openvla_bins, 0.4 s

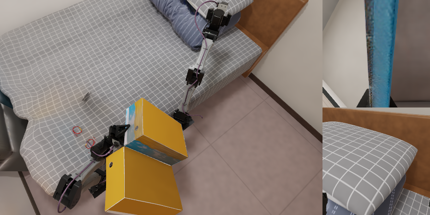R 373 -602 1133, 39 -80 46, 92 36 -15, 90. L -159 95 882, 75 -54 -38, 65 47 60, 5. Camera 1460, 0 -39 -92

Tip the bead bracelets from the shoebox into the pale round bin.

128 128 128 128 128 128 255 128 127 127 129 128 129 0
